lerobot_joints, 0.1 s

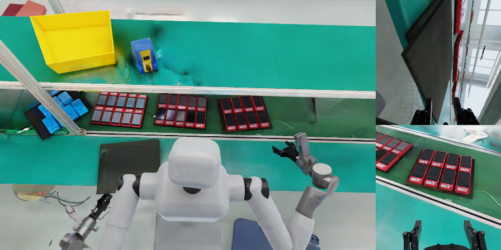R joints -55 30 81 -127 32 41 67, 257 -448 241, 74 29 -60, 37 -93 2, 70. L joints 84 12 -45 -94 -80 50 -70, 23 421 65, 88 -35 -31, 31 -5 95, 35. Camera -185 22 1263, 47 0 -88, 3 -100 1
{"right_j1.pos": -55.4, "right_j2.pos": 30.4, "right_j3.pos": 80.8, "right_j4.pos": -126.6, "right_j5.pos": 31.6, "right_j6.pos": 41.0, "right_j7.pos": 67.5, "right_grip.pos": 100, "left_j1.pos": 84.0, "left_j2.pos": 12.0, "left_j3.pos": -45.3, "left_j4.pos": -93.7, "left_j5.pos": -80.1, "left_j6.pos": 50.3, "left_j7.pos": -70.5, "left_grip.pos": 50}

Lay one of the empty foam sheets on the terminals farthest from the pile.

{"right_j1.pos": -55.4, "right_j2.pos": 30.4, "right_j3.pos": 80.8, "right_j4.pos": -126.6, "right_j5.pos": 31.6, "right_j6.pos": 41.0, "right_j7.pos": 67.5, "right_grip.pos": 100, "left_j1.pos": 83.5, "left_j2.pos": 11.2, "left_j3.pos": -45.7, "left_j4.pos": -93.0, "left_j5.pos": -78.2, "left_j6.pos": 50.7, "left_j7.pos": -71.7, "left_grip.pos": 50}
